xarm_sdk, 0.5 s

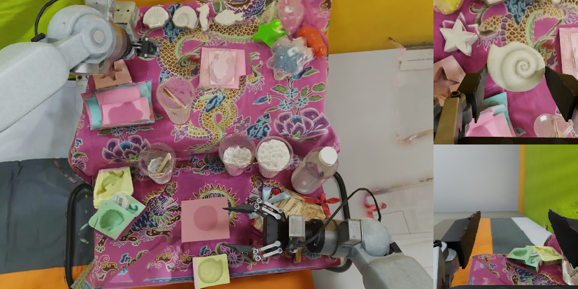R 303 -51 201, 13 96 23, 99 -14 1, 66. L 705 92 217, 46 -23 -86, -24 -96 13, 56. Camera 129 -19 1054, 38 -3 -93, -8 -100 0
right.set_servo_cartesian([303.0, -50.9, 201.1, 1.6, -77.0, -99.6])
right.set_gripper_position(606)
left.set_servo_cartesian([705.2, 92.3, 216.8, 171.3, -30.0, -9.5])
left.set_gripper_position(516)

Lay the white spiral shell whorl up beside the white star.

right.set_servo_cartesian([303.5, -50.9, 201.6, 1.5, -76.8, -99.7])
right.set_gripper_position(604)
left.set_servo_cartesian([741.7, 75.0, 167.8, 177.4, -30.5, -12.8])
left.set_gripper_position(453)
